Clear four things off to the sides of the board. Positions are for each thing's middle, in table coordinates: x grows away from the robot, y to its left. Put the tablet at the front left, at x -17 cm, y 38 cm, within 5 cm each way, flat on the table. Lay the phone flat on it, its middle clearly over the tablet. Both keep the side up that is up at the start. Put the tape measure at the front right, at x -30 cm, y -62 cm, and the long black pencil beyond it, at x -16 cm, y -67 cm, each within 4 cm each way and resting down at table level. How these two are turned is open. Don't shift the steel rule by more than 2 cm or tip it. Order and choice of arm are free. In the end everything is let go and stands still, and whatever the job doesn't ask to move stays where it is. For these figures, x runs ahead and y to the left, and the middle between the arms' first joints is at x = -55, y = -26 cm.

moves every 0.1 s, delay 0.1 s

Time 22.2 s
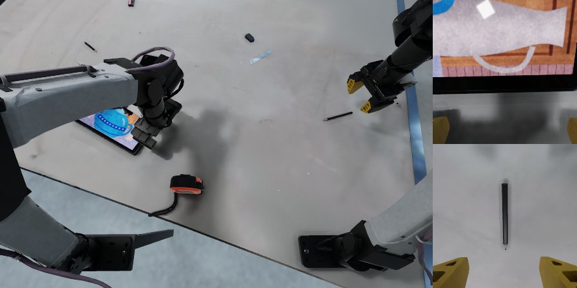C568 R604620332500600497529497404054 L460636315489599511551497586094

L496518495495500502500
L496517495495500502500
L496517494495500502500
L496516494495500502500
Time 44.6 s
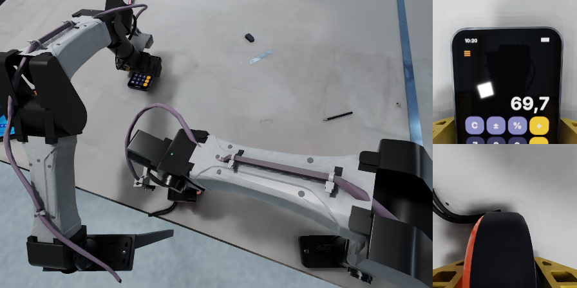C568 R483631271485599503503498600041 L439640376507595529596501473076

hold
hold
R496482502502500505490 L500479503505500499490
R493464503504500510490 L500458507509500499490
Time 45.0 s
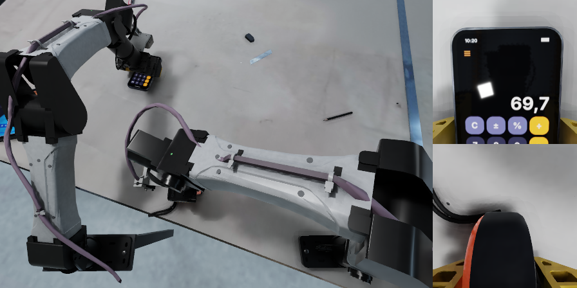C568 R483631271485599502503498600041 L439640376507595529596501473076

R502455502504502509490 L496446499508491499490
R512447502504504508490 L491433493508483499490
R524453506505507507490 L477430492508476499490
R519468508505506506490 L478432501511479500490
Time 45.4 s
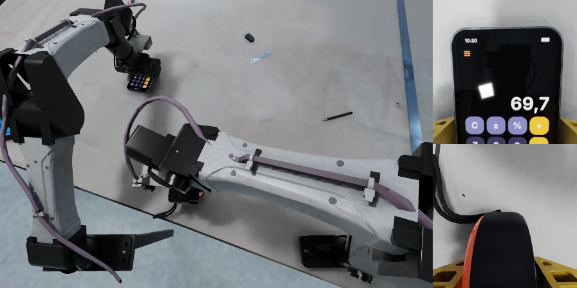C568 R485625269483599501503500600041 L439639373507596526597499476076

R530481511504507503490 L469433506513477501490
R524489509503506501490 L472439507513481502490
R531490511503507501490 L459442506512477502490
R536489513504507502490 L449444506513473503490
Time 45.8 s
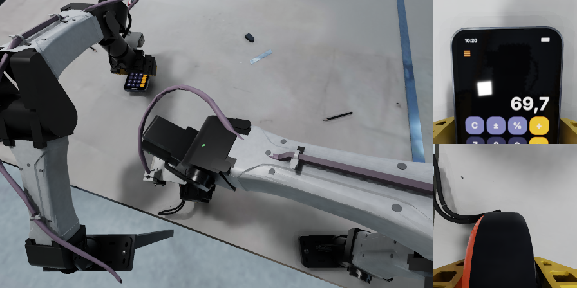C568 R492620270481598502509500600041 L436635370504597525600498492076

R530489512504506502490 L455445507513477503490
R517488511505504503490 L466444508513483503490
R521491510505504503490 L464443508514481503490
R535493512504506502490 L456443506513476503490
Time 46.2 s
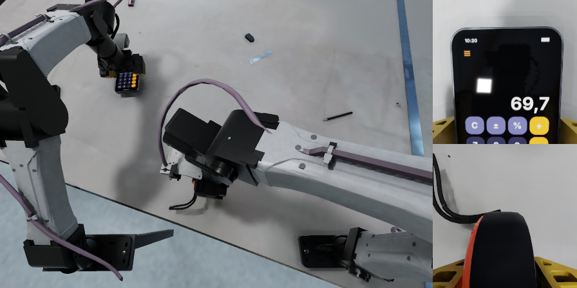C568 R499619272481598503514500599041 L427636369499597523600499508076

R532491512505506502490 L458443506513478504490
R532490513505505502490 L450443505513475505490
R535493512505505501490 L447443504514473505490
R531494511505504501490 L457444504514477505490
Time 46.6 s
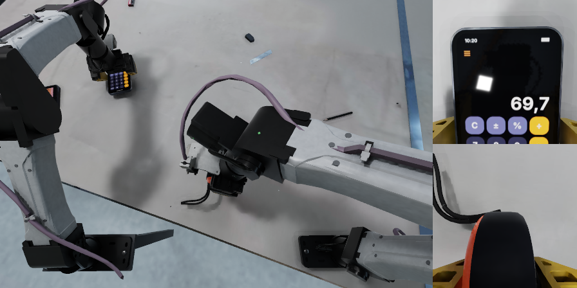C568 R509619274481598503522501598041 L418636367494597522597500526076

R533494511505504501490 L452444502513475505490
R537495511505504501490 L449444499513473505490
R531495510505504501490 L457444501513477505490
R533496510505504500490 L451444500513475506490
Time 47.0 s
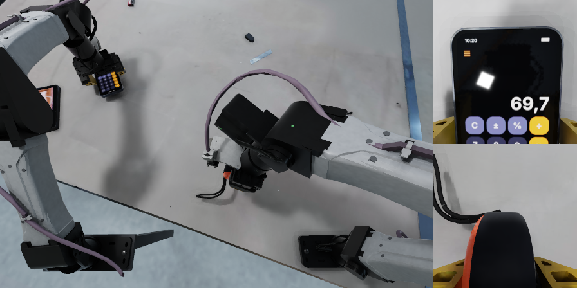C568 R519619276482598504529501596041 L408636365490598519590501544076

R537497510504504500490 L449445497512473506490
R532497509504503500490 L456444501513478507490
R534497508504503499490 L451444501514476508490
R537498508504503499490 L448444499514473508490
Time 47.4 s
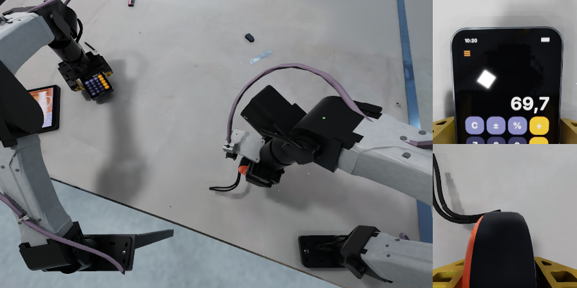C568 R527619279482598506535501594041 L398637361486598515580503560076

R533498506504503499490 L456445500513477507490
R534498506504502499490 L451445498513475508490
R538499507503503499490 L448446497513473509490
R533500506503502499490 L456449499513478509490
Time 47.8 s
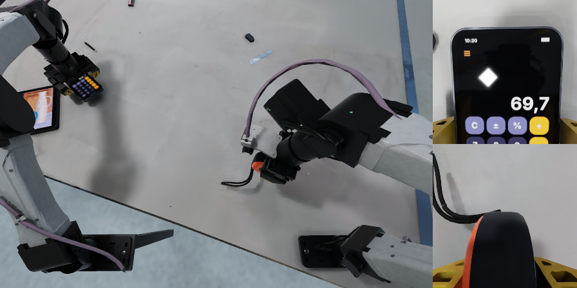C568 R537619281482598506540501591041 L389635357483598511568504574076

R534500506504502499490 L452451496512476509490
R537500505503503499490 L450454492511474509490
R532500504503502498490 L456454495511477509490
R533500504503501498490 L452457492510475509490
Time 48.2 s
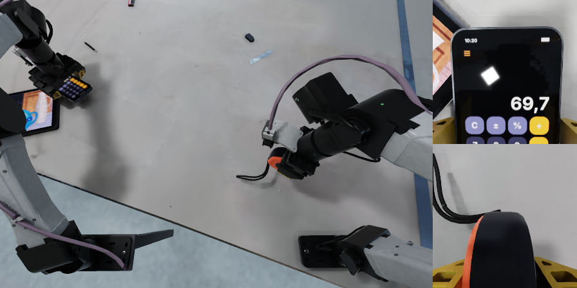C568 R547619284483598507547502588041 L379634353480598508552504585076

R537501505503502498490 L450460487509473509490
R532501503503502498490 L457463492509478509490
R533501503503501497490 L454468487507476509490
R537501503503502498490 L452470483506474509490
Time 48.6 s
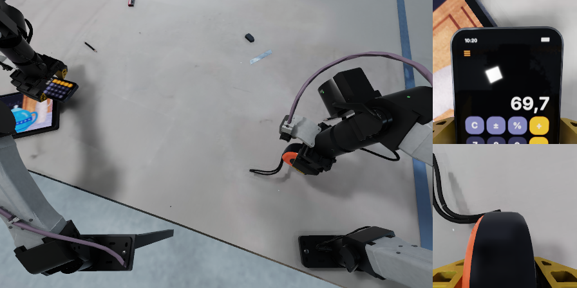C568 R557619286483598508552502586041 L370631349478597505535503594076

R531501502503502497490 L459470488506478509490
R532501502502501497490 L454470484506476510490
R536501503502502497490 L452469481506474510490
R532501502502502497490 L459469485507478510490
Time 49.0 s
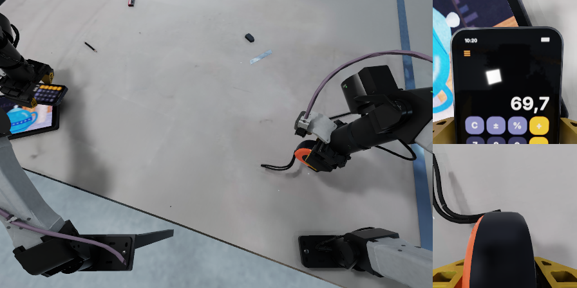C568 R566620289484598509557501582041 L363631343478597498517506598076

R532502503502501497490 L455470482506476511490
R536502505501502497490 L454470477505474510490
R531502504501501497490 L461470483505478510490
R531501506502501497490 L458478481505479511490
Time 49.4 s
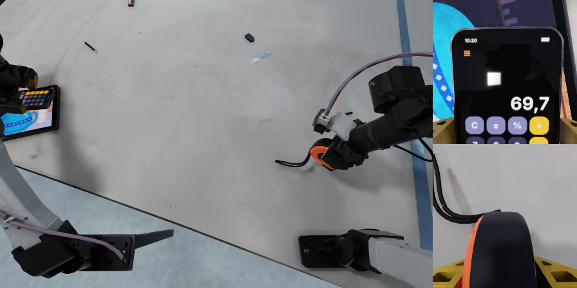C568 R576621290485598510562502578041 L355631336479597493498507600076

R533499509503501497490 L459484481505481511490
R531498509503501496490 L464485482504483511490
R526503508503500496490 L470490486503487510490
R523507508503499496490 L478490491503491510490
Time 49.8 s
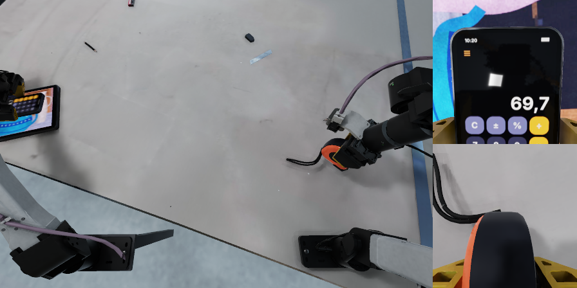C568 R585623291485599509565503576041 L348634331479597490484506598076

R523510508503499497490 L483491495503494509490
R519509504502499497490 L484488495502494509490
R513508502502498497490 L486488494502495508490
R508509500502498497490 L486490494502495507490
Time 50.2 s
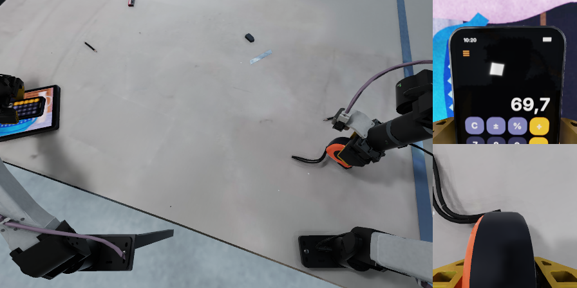C568 R590626293486598510566502575041 L346636331477597490481505598076

R505510498501498497490 L487493494502495507490
R504512495 L487495494502495507490
R504511494 L487496494501495507490
R504511494 L487498494501495506490
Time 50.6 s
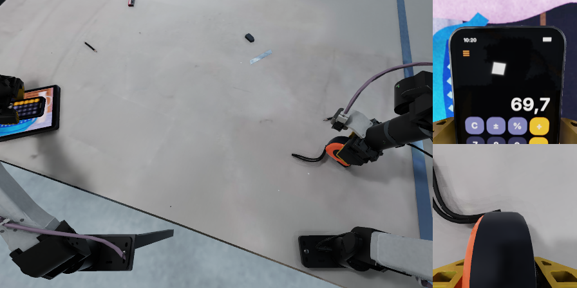C568 R591628294486598512566500575041 L346636331476597491481504598076

R504512494 L487501494501495506490
R504510494 L487501494501495506490
R504507493 L487501494500495506490
R504504494 L487501494500495505490
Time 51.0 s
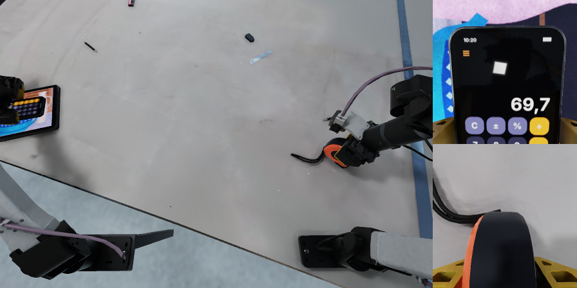C568 R590630294486598511565501576041 L346636331475597492481503598076

R504504495 L487500494500495505490
R504504495 L487501494500495505490
R504504495 L487500494500495506490
R504502495 L487500494500495506490
R504501496 L487501494500495505490
